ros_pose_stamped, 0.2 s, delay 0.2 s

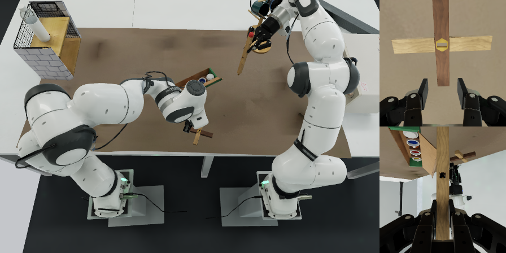R 563 -241 240, -60 70 -38, -76 -65 1, 18. L 254 28 49, 2 7 -100, -95 32 1, 44. Camera -203 21 1079, 40 0 -92, 1 -100 0
right_pose: {position: {x: 0.5629, y: -0.2406, z: 0.2398}, orientation: {x: -0.754, y: 0.351, z: 0.504, w: 0.231}}
right_gripper: {position: 0.0184}
left_pose: {position: {x: 0.2541, y: 0.0278, z: 0.0489}, orientation: {x: -0.583, y: 0.811, z: 0.025, w: 0.029}}
left_gripper: {position: 0.0443}

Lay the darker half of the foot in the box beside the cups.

right_pose: {position: {x: 0.5627, y: -0.2401, z: 0.2404}, orientation: {x: -0.754, y: 0.352, z: 0.504, w: 0.232}}
right_gripper: {position: 0.0004}
left_pose: {position: {x: 0.2533, y: 0.0307, z: 0.0205}, orientation: {x: -0.595, y: 0.803, z: 0.023, w: 0.030}}
left_gripper: {position: 0.0442}
